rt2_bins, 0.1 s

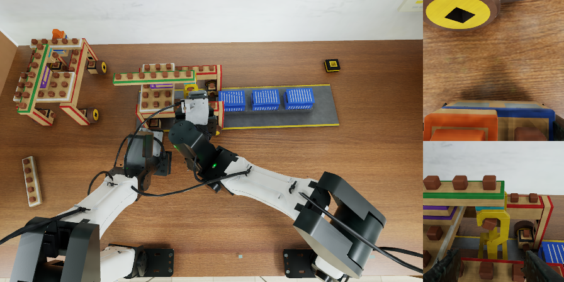R 396 92 190, 96 12 -27, 11 -99 -6, 48. L 302 213 20, 50 -6 -86, -11 -99 0, 63. Camera 60 36 785, 36 1 -93, 0 -100 -1

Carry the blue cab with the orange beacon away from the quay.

0 128 128 128 128 128 128 124 129 128 131 128 127 129 195
